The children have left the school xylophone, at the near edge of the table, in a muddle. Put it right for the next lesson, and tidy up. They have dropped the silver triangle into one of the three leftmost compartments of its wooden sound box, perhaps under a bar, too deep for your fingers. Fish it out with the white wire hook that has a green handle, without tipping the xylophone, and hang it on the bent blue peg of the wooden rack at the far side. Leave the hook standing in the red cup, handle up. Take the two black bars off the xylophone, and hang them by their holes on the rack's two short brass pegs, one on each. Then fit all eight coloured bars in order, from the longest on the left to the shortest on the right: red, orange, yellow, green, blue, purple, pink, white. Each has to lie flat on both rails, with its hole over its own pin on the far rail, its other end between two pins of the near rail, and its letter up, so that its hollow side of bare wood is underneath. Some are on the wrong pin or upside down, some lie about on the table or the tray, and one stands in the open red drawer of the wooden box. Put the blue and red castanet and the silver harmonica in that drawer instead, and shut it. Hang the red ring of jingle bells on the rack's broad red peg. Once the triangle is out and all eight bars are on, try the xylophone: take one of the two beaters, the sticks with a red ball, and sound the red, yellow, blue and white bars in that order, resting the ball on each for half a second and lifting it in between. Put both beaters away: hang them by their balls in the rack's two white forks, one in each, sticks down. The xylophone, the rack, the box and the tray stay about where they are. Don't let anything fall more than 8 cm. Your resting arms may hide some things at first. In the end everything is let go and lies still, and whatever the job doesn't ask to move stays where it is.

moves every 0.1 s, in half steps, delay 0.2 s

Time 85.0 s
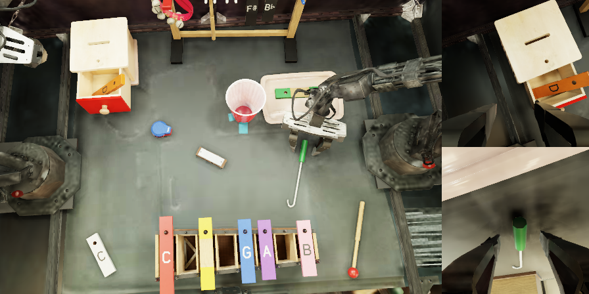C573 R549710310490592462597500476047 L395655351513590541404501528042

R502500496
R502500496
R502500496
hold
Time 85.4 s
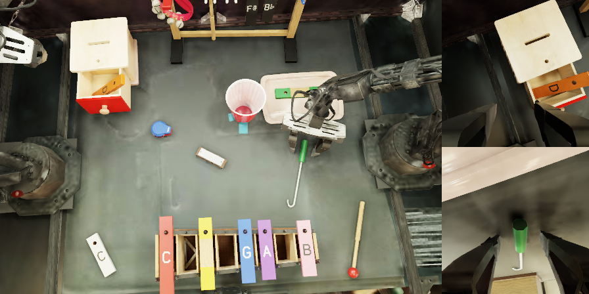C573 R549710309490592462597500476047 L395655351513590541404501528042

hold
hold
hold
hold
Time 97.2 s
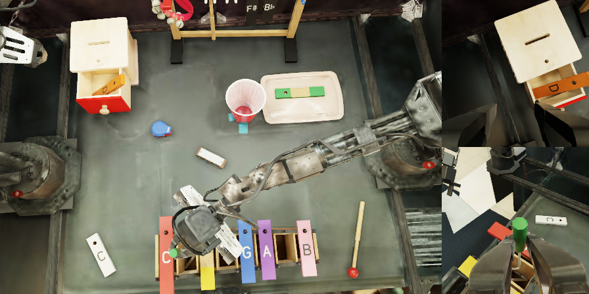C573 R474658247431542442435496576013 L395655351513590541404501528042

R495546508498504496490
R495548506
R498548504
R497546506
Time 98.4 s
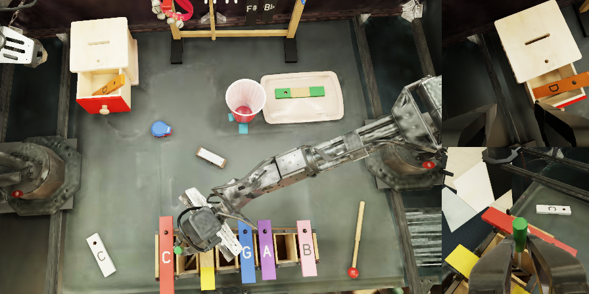C573 R474670248430543443436498577013 L395655351513590541404501528042

R511508487
R513508487
R509494491
R507482491
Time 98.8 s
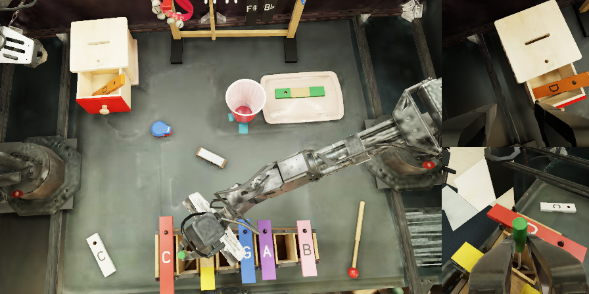C573 R476671246430544443436498577013 L395655351513590541404501528042

R505484494
R502490496
R500494498
R498494498
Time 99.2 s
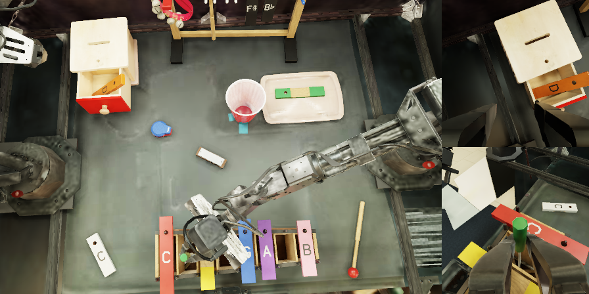C573 R477670245430544443436498577013 L395655351513590541404501528042

R498494498
R500496498
R500496498
R500496498
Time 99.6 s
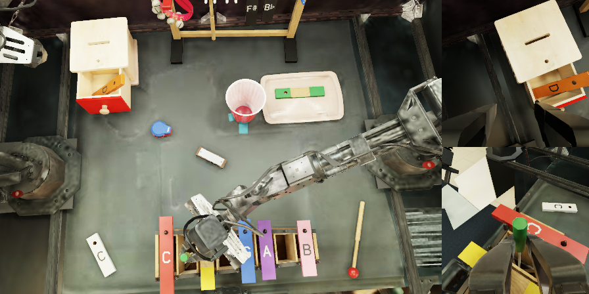C573 R477670245430544443436498577013 L395655351513590541404501528042

hold
hold
R498490500
R500478500
R498470500
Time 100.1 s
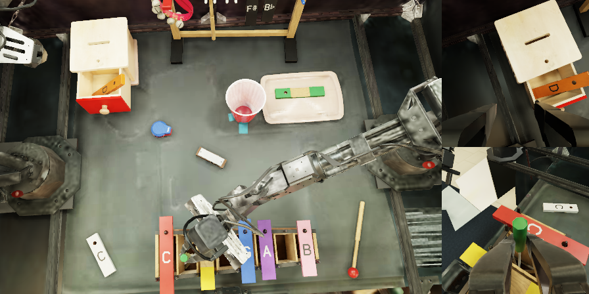C573 R477669245431544443436499577013 L395655351513590541404501528042

R498466500
R496468500
R496466500
R494464501
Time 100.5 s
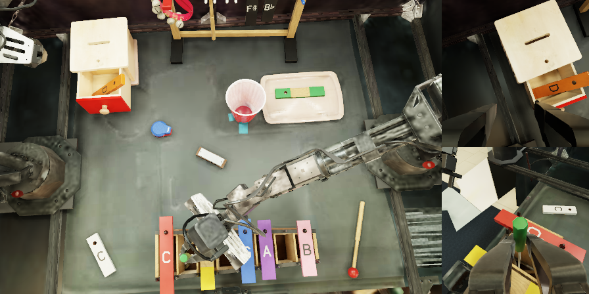C573 R478666245431544443436499577013 L395655351513590541404501528042

R489460505
R487458509
R485456511
R485452513
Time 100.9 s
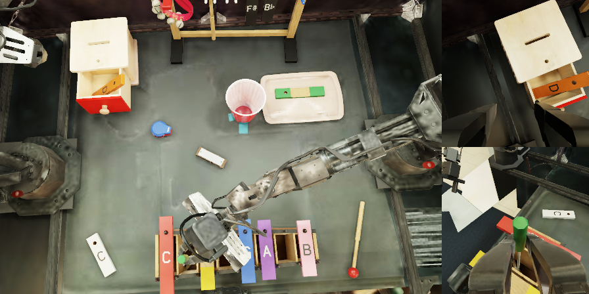C573 R477660245431544442436500576013 L395655351513590541404501528042

R485450515
R487438513
R491434511
R493432509
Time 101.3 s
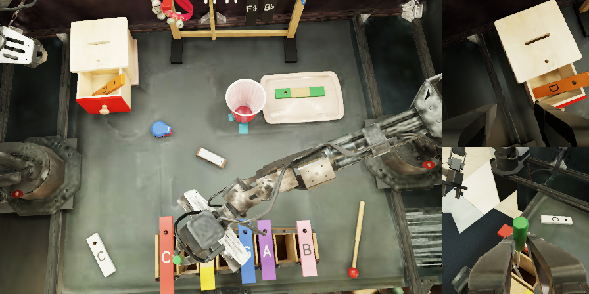C573 R476653245432544442435500576013 L395655351513590541404501528042

R493432509
R491432509
R491432509
R493430509
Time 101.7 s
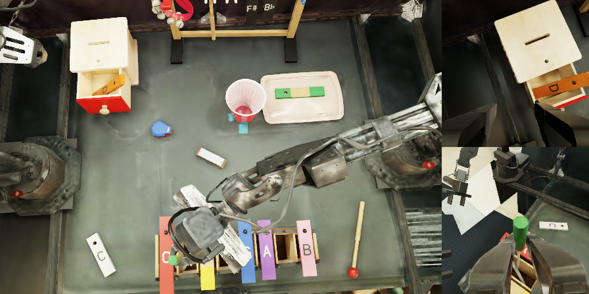C573 R476642245432544442435500576013 L395655351513590541404501528042

R493430509
R493430509
R491430509
R491452509
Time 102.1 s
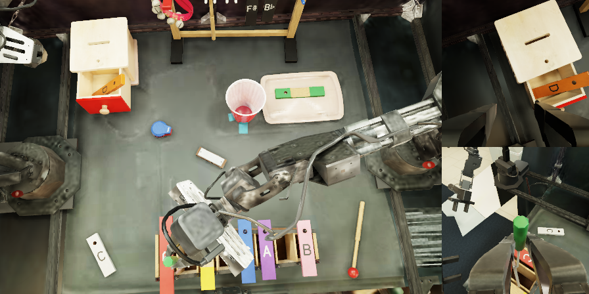C573 R477632245432544442435500576013 L395655351513590541404501528042

R491474509
R491488509
R491492509
R491494509
